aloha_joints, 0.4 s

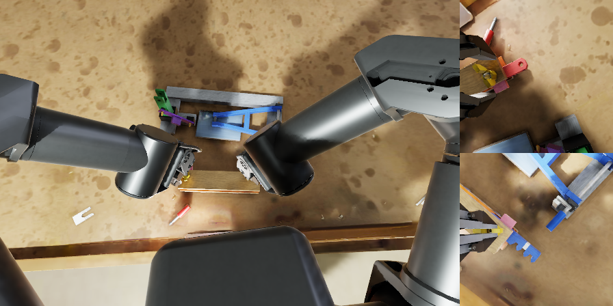R joints 63 -163 -45 -127 119 -43 -20, 315 -88 97, 0 0 -100, -85 -52 0, 7. L joints -117 20 -139 -124 -132 -37 29, 349 110 92, 1 2 -100, 82 -58 0, 53. Camera 146 -2 848, 30 -4 -95, -11 -99 0
[-2.038, 0.343, -2.428, -2.156, -2.308, -0.645, 0.508, 0.50, 1.100, -2.848, -0.785, -2.219, 2.075, -0.750, -0.342, 0.07]

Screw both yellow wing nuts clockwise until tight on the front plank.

[-1.799, 0.424, -2.086, -1.934, -1.439, -1.104, -0.089, 0.51, 1.100, -2.848, -0.785, -2.219, 2.075, -0.750, -0.342, 0.00]
